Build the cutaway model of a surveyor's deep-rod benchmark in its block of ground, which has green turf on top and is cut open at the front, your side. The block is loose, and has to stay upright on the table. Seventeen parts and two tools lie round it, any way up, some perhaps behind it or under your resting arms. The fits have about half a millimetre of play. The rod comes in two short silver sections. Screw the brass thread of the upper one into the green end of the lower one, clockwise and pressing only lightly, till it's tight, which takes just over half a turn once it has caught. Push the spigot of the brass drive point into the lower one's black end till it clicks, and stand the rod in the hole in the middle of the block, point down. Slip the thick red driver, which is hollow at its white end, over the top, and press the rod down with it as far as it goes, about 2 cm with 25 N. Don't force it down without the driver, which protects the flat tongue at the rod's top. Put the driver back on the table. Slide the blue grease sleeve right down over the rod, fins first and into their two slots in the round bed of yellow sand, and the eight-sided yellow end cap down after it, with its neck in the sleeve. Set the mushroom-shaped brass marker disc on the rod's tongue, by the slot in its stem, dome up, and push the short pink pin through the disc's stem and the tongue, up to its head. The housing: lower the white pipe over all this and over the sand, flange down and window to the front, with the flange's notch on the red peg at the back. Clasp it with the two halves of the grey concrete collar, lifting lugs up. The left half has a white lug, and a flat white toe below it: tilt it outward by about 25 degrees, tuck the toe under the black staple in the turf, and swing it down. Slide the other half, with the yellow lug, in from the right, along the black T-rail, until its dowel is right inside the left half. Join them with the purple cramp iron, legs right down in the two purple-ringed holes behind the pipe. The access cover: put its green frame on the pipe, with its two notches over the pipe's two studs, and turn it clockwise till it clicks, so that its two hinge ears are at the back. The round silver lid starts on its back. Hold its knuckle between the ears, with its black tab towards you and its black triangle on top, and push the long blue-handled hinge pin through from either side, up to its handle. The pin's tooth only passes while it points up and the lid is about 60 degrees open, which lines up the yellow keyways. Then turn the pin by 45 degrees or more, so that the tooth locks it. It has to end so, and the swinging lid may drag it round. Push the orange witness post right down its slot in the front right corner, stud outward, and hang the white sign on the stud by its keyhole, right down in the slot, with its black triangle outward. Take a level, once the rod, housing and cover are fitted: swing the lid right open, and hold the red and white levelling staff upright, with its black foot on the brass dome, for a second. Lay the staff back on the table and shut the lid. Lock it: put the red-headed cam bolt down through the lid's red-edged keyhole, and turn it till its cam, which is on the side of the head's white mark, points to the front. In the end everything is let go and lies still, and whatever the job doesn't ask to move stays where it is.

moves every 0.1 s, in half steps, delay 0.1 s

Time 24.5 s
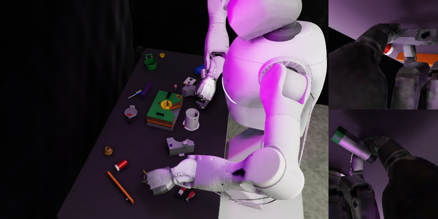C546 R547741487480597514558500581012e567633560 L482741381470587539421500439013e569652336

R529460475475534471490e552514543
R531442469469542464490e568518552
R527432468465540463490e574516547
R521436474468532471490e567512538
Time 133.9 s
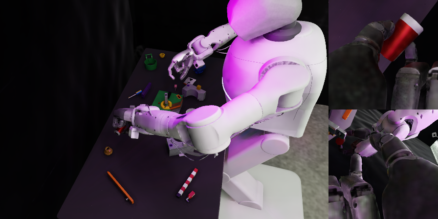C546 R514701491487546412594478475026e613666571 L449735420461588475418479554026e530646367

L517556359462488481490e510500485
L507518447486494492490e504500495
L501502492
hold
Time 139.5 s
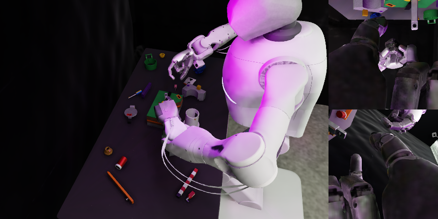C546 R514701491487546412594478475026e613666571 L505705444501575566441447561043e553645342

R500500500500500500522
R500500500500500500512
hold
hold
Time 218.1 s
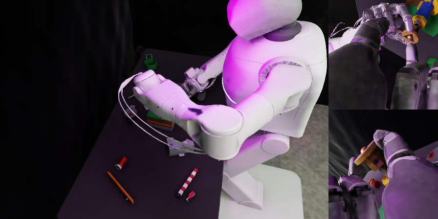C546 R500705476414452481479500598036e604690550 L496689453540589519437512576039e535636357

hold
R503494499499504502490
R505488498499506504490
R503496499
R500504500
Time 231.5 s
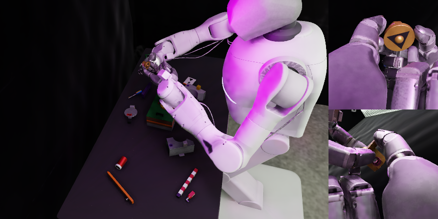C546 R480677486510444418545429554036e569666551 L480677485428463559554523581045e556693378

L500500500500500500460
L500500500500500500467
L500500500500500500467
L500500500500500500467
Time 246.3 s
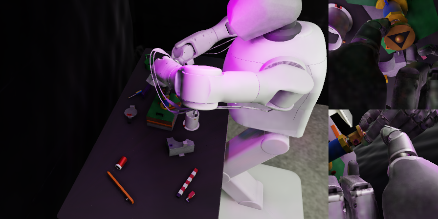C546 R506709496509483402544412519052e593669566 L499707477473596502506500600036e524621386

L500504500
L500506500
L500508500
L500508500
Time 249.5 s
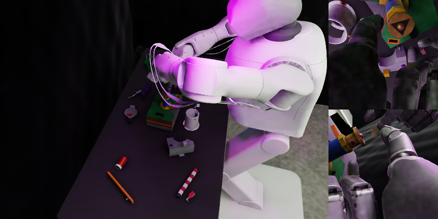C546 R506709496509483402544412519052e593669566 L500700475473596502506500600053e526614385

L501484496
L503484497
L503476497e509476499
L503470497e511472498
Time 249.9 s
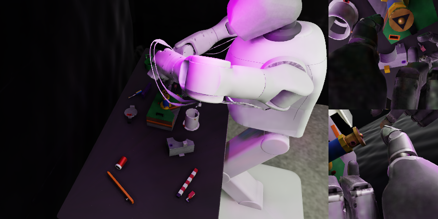C546 R506709496509483402544412519052e593669566 L501696474473596502505500600053e527612384

L503474497
L503488497
hold
hold
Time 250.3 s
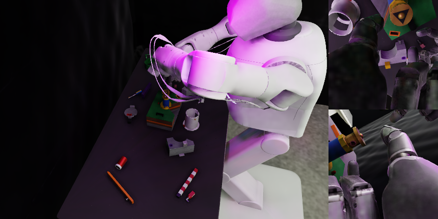C546 R506709496509483402544412519052e593669566 L501692474473596502506500600053e528609383

hold
L507502505503500497500e498504499
L526508516511498487500e494518493
L552512533521496474500e489534489
L571512544529492462500e487550484
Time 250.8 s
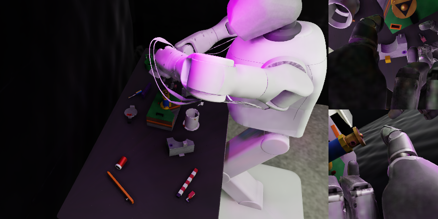C546 R506709496509483402544412519052e593669566 L506693476480598507504493600053e528612382

L583506551537488452500e488566476
L586494554545480444500e490578470
L580480554548472437500e498586467
L562468545547466432500e506592462
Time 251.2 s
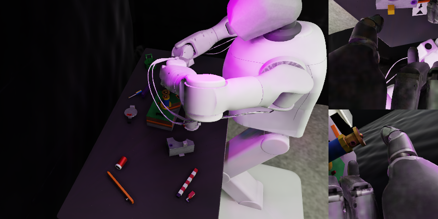C546 R506709496509483402544412519052e593669566 L523693488514592536484466593053e526626377

L539462532547458428500e516594457
L513464518544450425500e526592454
L485474499537444424500e536586452
L465490480529440423500e545578451
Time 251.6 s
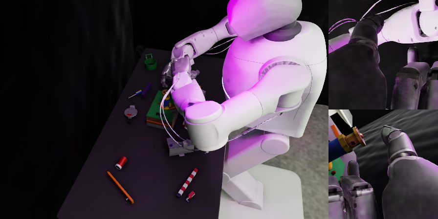C546 R506709496509483402544412519052e593669566 L529685494537558573435460565053e530645368

L452510463522438425500e551568451
L448530446516440429500e555558452
L450548434509442431500e558546456
L459562429505446436500e554536459
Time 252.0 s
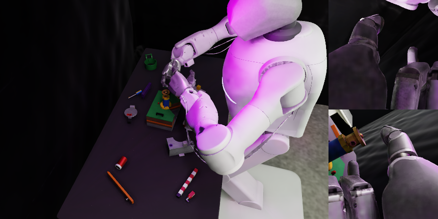C546 R506709496509483402544412519052e593669566 L519688485521527594402500522053e540659358

L469568428500452444500e550526464
L481566433497460452500e544516470
L492558441495468462500e535510475
L497544456495476473500e526506482
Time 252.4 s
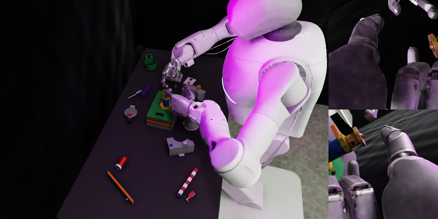C546 R506709496509483402544412519052e593669566 L513702470499523597408539489053e550664351

L499526474498486484500e514502490
L500510489500494494500e506500496
hold
hold
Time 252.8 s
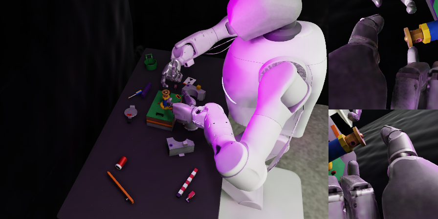C546 R506709496509483402544412519052e593669566 L513707465493525597414548481053e553665349

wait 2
R499508504511500504500e500492504
R497528518536502512500e504474517
R496538533553504518500e508460524
R496526533541504516500e507466520
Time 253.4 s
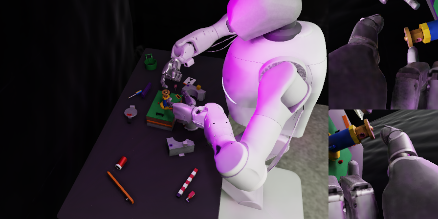C546 R506713499509502400549413503052e594666567 L513707465492525597414548481053e553665349

R498508516516502508500e503486508
hold
hold
hold
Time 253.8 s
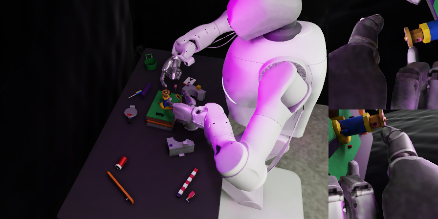C546 R506715502507515401554416491053e594663570 L513707465492525597414548481053e553665349

hold
R499506502504500501500e500498500
R498520510511500504500e497494501
R496536522522502510500e496488505
R493548534531502518500e497482507
R496554545539498526500e497478507
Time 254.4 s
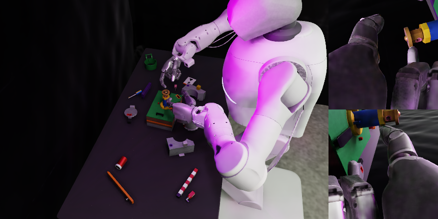C546 R505721505505527404559422481053e594661570 L513707465492525597414548481053e553665349

R496554556546494530500e496474509
R500550562547488535500e498472510
R504544563548482537500e498472510
R510536564547478539500e501470509
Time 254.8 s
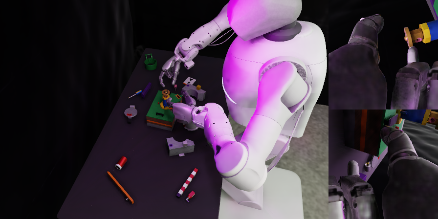C546 R505733517500559419578449463053e593655572 L513707465492525597414548481053e553665349

R518528558543472540500e503470510
R526522550540466537500e503472508
R531518542535464532500e503476508
R532514534529466526500e506478507
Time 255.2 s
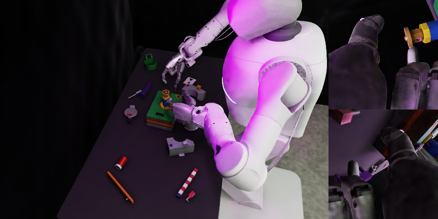C546 R510739530495582443596489476053e594649574 L513707465492525597414548481053e553665349

R531512525523470519500e505482504
R528508517516476515500e505486504
R517504511508486507500e503492503
R505502504503496503500e502498501
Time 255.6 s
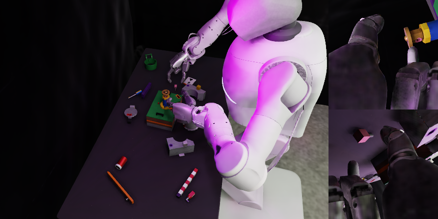C546 R515741534495588453600501491053e595646575 L513707465492525597414548481053e553665349

hold
hold
hold
hold
R499502497501500498486
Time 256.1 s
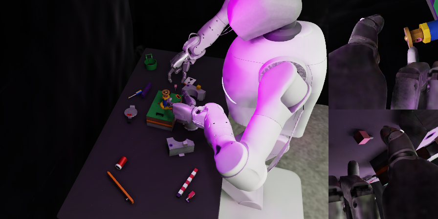C546 R516741534494588453600502492053e595646575 L513707465492525597414548481053e553665349

R498506495501500498486
R497508490499500497481
R497510490499502497488
R496514488501502498495
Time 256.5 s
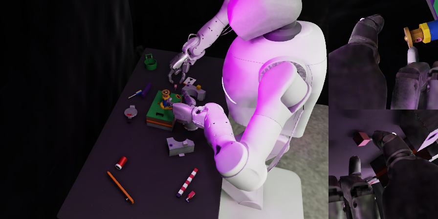C546 R515742533495588453600501492030e594647574 L513707465492525597414548481053e553665349

R495518485
R495520485
R495520485
R497514490500500500490
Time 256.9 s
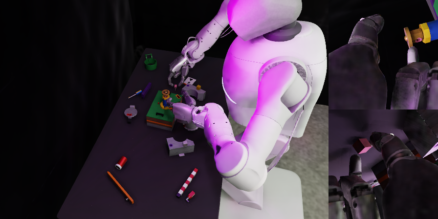C546 R514746530496589454600500492027e591649573 L513707465492525597414548481053e553665349

R499508497498500499490
R500504500500500500494
hold
R500502500500500500485
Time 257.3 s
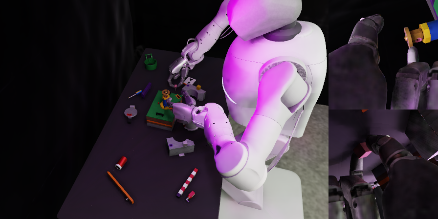C546 R514747530496588453600500492016e590650573 L513707465492525597414548481053e553665349

R499502504500502500486
R502500501501502498491
R502502501501500498491
R502502501500500500491
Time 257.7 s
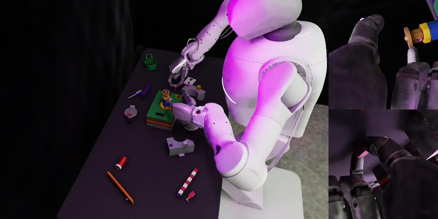C546 R514747530495588453600500491011e591649573 L513707465492525597414548481053e553665349

R502490501
R502478501
R499472502
R500472500
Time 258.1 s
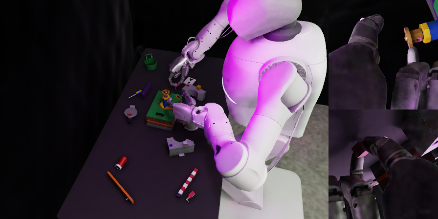C546 R514744530496588453600500491011e592648574 L513707465492525597414548481053e553665349

R500480500
R499480502
R500474500
R500470500
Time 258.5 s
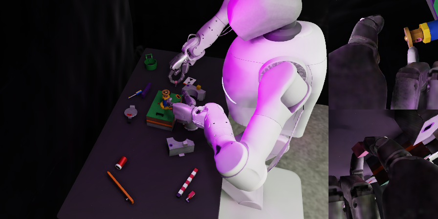C546 R514739530496588453600500491011e594645575 L513707465492525597414548481053e553665349

R499472502
R499472502
R500472500
R497472501
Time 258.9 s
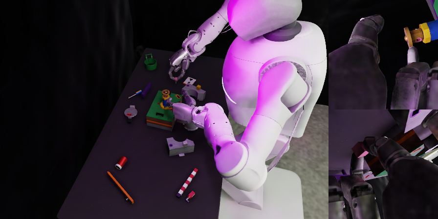C546 R514733530496588453600500491011e597642576 L513707465492525597414548481053e553665349

R497480501
R500492500
hold
hold
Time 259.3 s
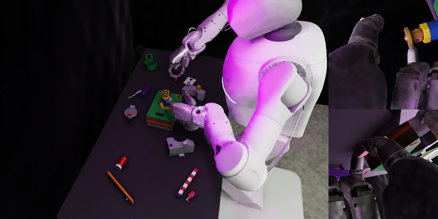C546 R514730530495588453600500491011e598641576 L513707465492525597414548481053e553665349

hold
L500498500
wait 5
R474482451495498502491e475504493
R426438339481498506491e426512474
R418404255469494503491e393518455
R454420294475492499491e413514458
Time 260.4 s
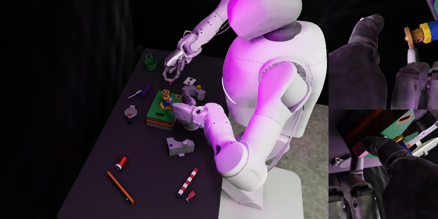C546 R504721507494584445600501491011e590642574 L513706465492525597414548481053e553665349

R487466410490496498491e463506479
R498496482
hold
hold
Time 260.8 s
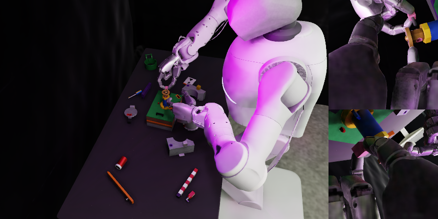C546 R501714489496579439600500494011e580644569 L513706465492525597414548481054e553665349

hold
R500496494499498502491
R499494487497496503491
R497492486497494503491
R498496493
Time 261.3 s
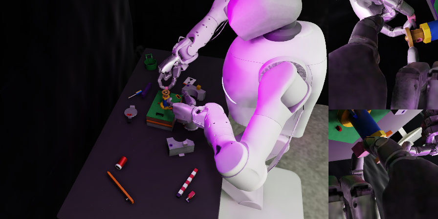C546 R501713487496578438600501496011e580644569 L513706465492525597414548481054e553665349

R500498494
R501500492
R499500491
R499498491
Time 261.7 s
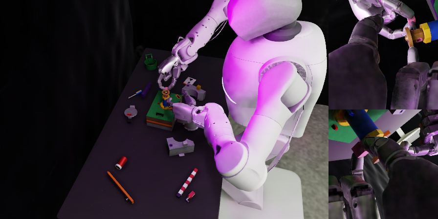C546 R500713486497578438600502497011e579644568 L513706465492525597414548481054e553665349

R499498491
R499500491
R499500491
R498500493
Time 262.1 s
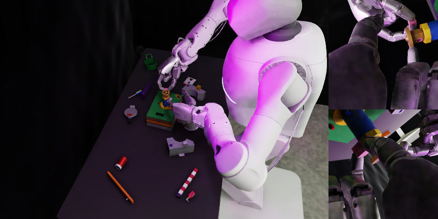C546 R500713484497578438600502497011e578645568 L513706465492525597414548481054e553665349

R498500493
R498498493
R500498494
R501500492
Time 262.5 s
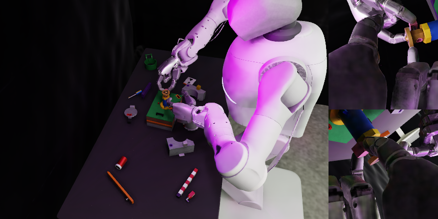C546 R500713483497578438600502497011e577645567 L513706465492525597414548481054e553665349

R498500493
R498500493
R500500494
R500500494
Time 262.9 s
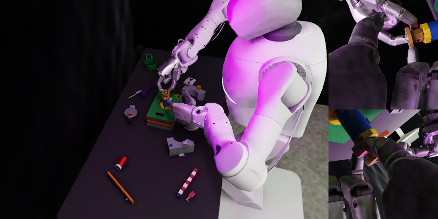C546 R500713481497578438600502497011e577645567 L513706465492525597414548481054e553665349

R498498493
R498498493
hold
hold
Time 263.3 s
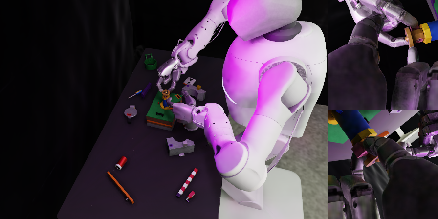C546 R500713480497578438600502497011e576645566 L513706465492525597414548481054e553665349

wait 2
R500500500500500500514
R500500500500500500507
R500500500500500500516
R500500500500500500511
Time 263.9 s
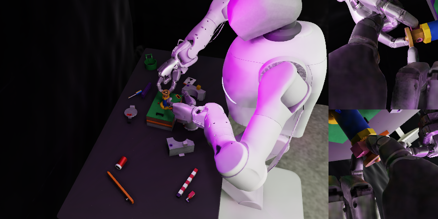C546 R500713480497578438600502497017e576645566 L513706465492525597414548481054e553665349

R500500500500500500506
R499500502
R500500506
R500500511
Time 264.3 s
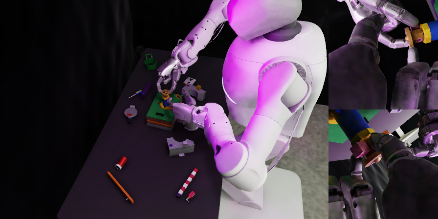C546 R500713480497578438600502497024e576645566 L513706465492525597414548481054e553665349

R502500511
R503500510
R501498509
R501498509
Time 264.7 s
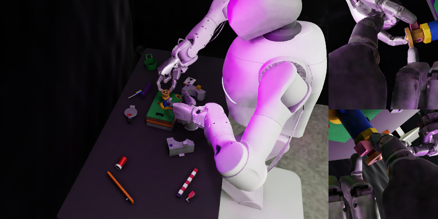C546 R500713482497578438600502497024e577645567 L513706465492525597414548481054e553665349

R501500509
R501500509
R502500507
R502500507
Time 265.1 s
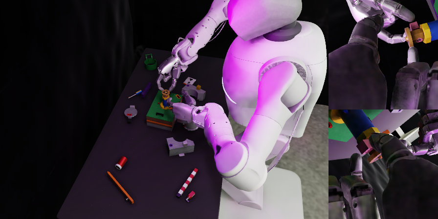C546 R500712484497578438600502497024e578644568 L513706465492525597414548481054e553665349

R501500509
R501500509
R499500508
R500500506
